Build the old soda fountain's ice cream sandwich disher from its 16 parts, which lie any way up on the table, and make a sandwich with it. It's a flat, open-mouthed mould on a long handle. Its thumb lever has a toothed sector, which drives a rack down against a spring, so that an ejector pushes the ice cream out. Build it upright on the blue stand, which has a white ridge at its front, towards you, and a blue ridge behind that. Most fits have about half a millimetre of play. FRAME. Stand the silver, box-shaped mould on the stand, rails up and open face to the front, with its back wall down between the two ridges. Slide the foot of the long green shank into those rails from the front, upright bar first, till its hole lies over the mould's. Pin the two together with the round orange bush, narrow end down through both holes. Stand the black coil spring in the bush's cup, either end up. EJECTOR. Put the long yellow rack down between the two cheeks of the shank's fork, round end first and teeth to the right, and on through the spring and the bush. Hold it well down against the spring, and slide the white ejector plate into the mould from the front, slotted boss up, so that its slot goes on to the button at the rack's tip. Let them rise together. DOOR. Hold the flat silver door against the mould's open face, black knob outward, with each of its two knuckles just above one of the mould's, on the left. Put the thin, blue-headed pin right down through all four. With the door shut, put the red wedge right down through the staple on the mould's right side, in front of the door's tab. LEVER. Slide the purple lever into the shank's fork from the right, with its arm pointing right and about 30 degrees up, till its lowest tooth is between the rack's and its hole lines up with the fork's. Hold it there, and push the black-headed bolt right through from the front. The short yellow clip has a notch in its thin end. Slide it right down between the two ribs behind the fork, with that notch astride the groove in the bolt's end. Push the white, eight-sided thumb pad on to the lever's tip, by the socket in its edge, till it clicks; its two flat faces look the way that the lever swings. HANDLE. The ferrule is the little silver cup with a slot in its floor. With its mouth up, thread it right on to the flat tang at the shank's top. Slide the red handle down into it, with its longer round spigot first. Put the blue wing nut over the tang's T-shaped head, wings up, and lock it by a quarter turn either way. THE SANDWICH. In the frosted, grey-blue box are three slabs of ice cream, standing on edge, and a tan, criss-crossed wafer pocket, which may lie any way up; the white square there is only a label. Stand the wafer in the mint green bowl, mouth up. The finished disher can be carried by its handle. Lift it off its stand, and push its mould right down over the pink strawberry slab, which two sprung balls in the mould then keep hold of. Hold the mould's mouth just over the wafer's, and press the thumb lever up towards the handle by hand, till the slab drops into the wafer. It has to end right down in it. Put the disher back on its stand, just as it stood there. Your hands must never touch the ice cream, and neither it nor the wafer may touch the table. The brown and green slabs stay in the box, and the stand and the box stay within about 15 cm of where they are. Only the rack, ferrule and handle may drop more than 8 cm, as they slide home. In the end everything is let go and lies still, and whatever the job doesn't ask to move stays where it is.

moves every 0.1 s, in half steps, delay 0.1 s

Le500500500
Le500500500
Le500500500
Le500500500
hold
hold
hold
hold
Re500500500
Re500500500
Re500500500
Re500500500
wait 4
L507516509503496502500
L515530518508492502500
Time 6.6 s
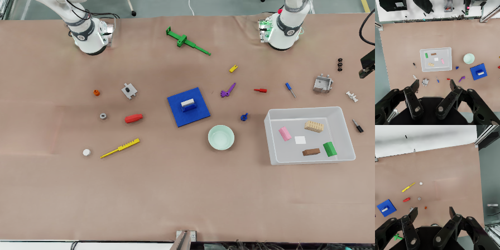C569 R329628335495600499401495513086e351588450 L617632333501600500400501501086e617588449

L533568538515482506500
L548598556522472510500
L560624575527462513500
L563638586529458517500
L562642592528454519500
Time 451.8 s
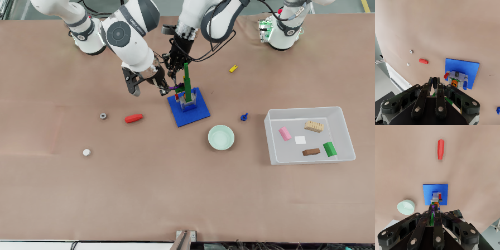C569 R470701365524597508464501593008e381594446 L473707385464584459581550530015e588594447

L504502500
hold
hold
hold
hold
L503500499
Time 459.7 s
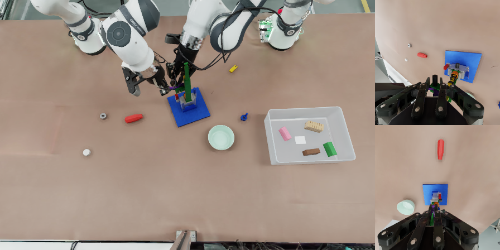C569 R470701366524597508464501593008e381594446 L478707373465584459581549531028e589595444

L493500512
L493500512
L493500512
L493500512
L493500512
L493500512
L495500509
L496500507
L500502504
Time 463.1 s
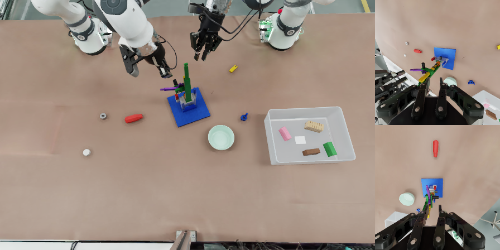C569 R474681376525596509464501593028e373590452 L510683389473583451583545531028e621587475

R520452556499500502506 L697416481502498501500
R522452557499500502506 L684426476506502506500
R530454567499500502509 L655446485511506509500
R538454578 L630458493512510512500
R555470592495492504508 L594472509512510512500
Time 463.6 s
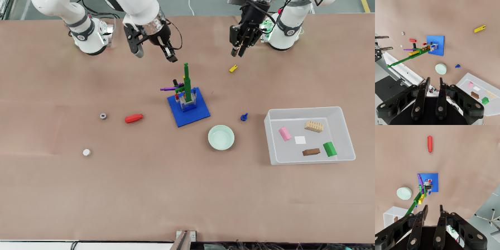C569 R479673388525596509464501593037e370588456 L541669380471584453582546533028e647593487

R568484605494486506505 L568482519510512511500
R586522606493476508510 L544488528507510509500
R600554603492470509506 L529492529505508508500
R610592581493468508507 L519494530504506505500
R622618558492470505500 L514494527502506504500
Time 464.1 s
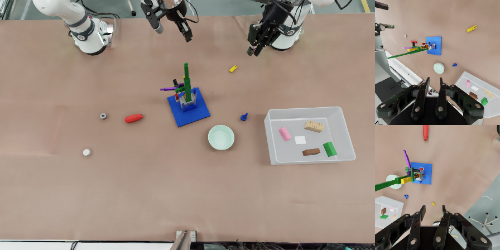C569 R493674411520597510451501587048e375589458 L550667380465584458581549532028e658599488

R626636535494472503500 L511496525
R627640521496472500500 L510496522
R625638513498474499500 L510496522
R626632511500476496500 L508496521
R621624511503480495500 L508494521
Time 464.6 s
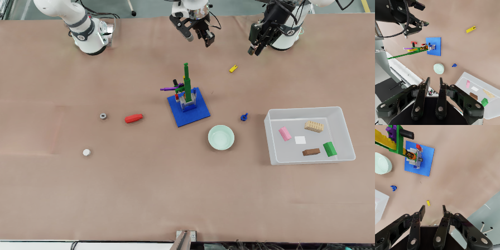C569 R511699419516598510439502579049e394598455 L551667380465584459581549531028e659600488

R620616513506482494500 L508494521
R614606511507484492500 L508494521
R610600511508486491500 L508494521
R603592510508488491500 L508494521
R597588508507490492500 L508494521e528522507
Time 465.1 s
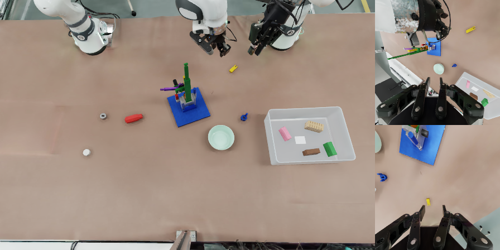C569 R527718422515598513433500574049e411612452 L551667381465584459581549531028e660600489

R591580507507490492500 L507496516e525518505
R586574507507490492500 L504498509
R573562506507492492500
R564554505507492492500
R552544507506492494500 L502500497
